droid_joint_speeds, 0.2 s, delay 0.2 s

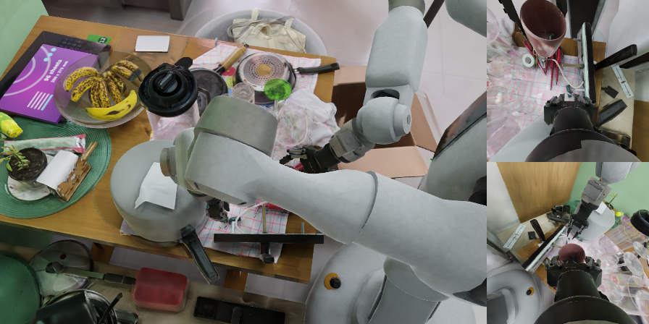R joints 10 61 -85 128 92 -32 59, 350 50 136, 51 37 -77, 82 -48 31, 80. L joints 142 73 -49 -82 -26 -26 30, 449 159 41, -16 -14 -98, -48 88 -5, 30. Camera 178 520 1040, 27 -44 -85, -86 -52 0

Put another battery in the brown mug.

[0.00, 0.00, 0.00, 0.00, 0.00, 0.00, 0.00, 0.39, 0.07, 0.00, -0.02, 0.04, 0.03, 0.01, -0.01, 0.74]
